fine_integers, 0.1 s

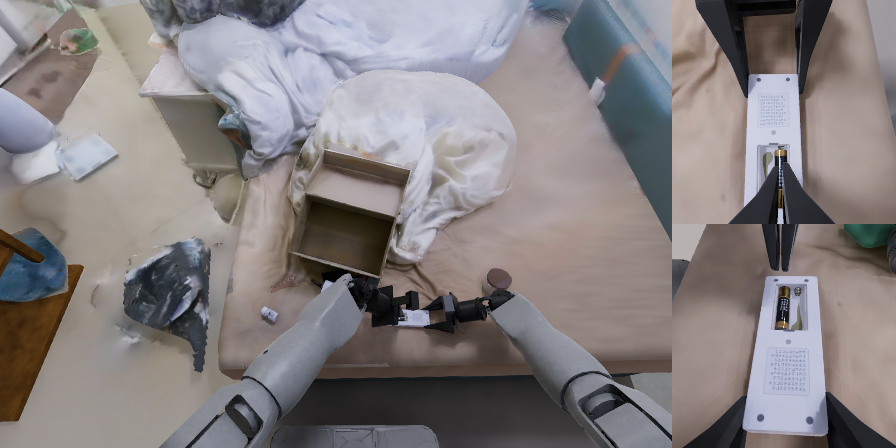R 448 -209 15, -1 85 -53, 100 1 1, 46. L 444 -123 59, -3 -66 -75, -100 6 -2, 3. Base. Camera 161 61 976, 54 -1 -84, 0 -100 0
44753,-20926,1471,-15940,-16231,-8906,4566,44434,-12349,5907,17338,-18620,6746,283,0,0,0

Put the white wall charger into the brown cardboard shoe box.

44679,-21023,1276,-16050,-16134,-8777,3241,44288,-12207,5751,17371,-18602,6647,400,0,0,3
